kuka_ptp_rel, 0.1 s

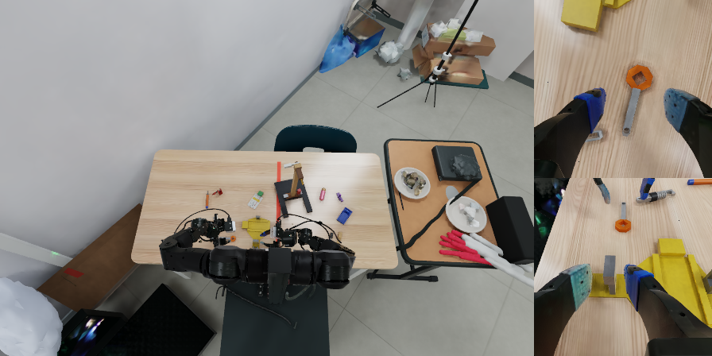R joints 21 22 -70 59 3 33 29, 186 70 68, 0 94 -34, 100 0 0, 26. L joints -26 -65 71 76 -14 -38 -7, 203 217 44, 11 -48 -87, -98 -19 -2, 47. Camera -160 24 1328, 46 2 -89, 4 -100 0

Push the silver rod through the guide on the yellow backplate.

R: GRIP(26.2)
L: PTP_REL {A1 0.03, A2 0.66, A3 0.07, A4 -0.84, A5 0.23, A6 0.31, A7 -0.08}
L: GRIP(44.9)
